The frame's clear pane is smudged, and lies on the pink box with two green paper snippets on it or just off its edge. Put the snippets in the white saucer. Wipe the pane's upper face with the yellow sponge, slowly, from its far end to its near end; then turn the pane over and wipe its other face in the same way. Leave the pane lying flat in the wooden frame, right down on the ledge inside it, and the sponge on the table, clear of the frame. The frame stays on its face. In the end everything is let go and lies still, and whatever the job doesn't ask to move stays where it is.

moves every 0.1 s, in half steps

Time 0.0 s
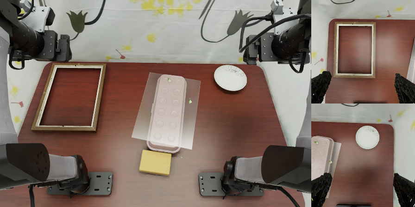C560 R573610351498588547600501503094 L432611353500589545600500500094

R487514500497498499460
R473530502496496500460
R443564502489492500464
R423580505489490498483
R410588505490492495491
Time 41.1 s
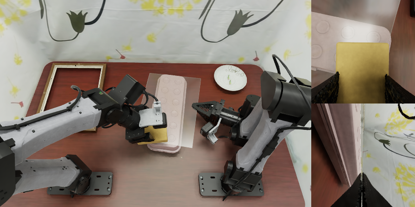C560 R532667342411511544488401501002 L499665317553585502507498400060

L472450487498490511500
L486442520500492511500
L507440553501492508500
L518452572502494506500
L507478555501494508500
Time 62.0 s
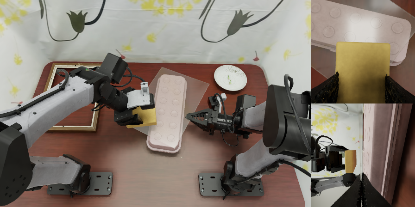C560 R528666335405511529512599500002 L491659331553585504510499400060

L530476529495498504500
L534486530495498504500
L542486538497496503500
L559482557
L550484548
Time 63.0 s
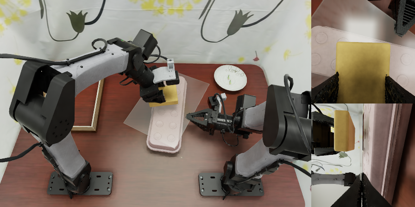C560 R528666335405511529512599500002 L509658348552585499508494401060

L554488559506494504500
L567486571506494504500
L552492553504496505500
L546496545502496506500
L543498542500494506500
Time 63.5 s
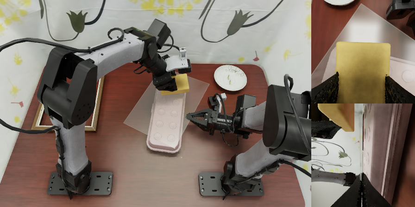C560 R528666335405511529512599500002 L520658362553584501508496400060

L546496543500494506500
L540500534500496506500
L531502525498496507500
L519504512498496507500
L514514503499494509500
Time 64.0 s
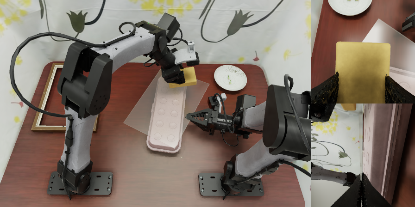C560 R528666335405511529512599500002 L527660369554584502509497400060

L511520496499496509500
L512524498498496507500
L511530500498496507500
L511532502500496506500
L514530503502496506500
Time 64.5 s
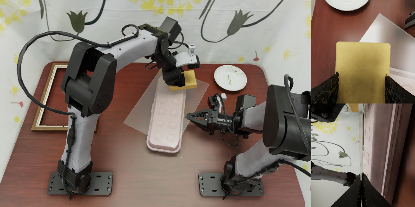C560 R528666335405511529512599500002 L527663368552585500509495401060

L515530505504496505500
L514528503502496506500
L511526502502496506500
L511526500502496506500
L511526500502496506500
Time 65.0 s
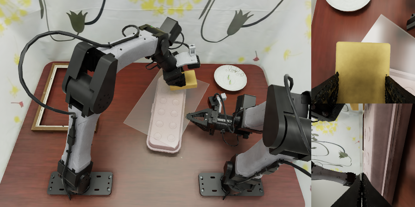C560 R528666335405511529511599500002 L528664369553585501509495401060

L500500500500500500500
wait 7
L504498500501498504500
L507496502502496506500
L502498495502496506500
L500498489502496506500
L492498479
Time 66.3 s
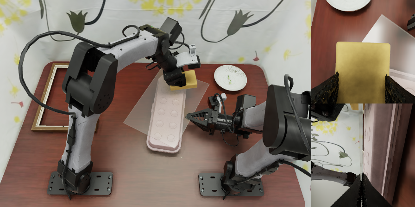C560 R528666335405511529511599500002 L528664369553585501509496401060

L486498467
L480498456
L475498450498498507500
L471498445496498508500
L468498443495498508500
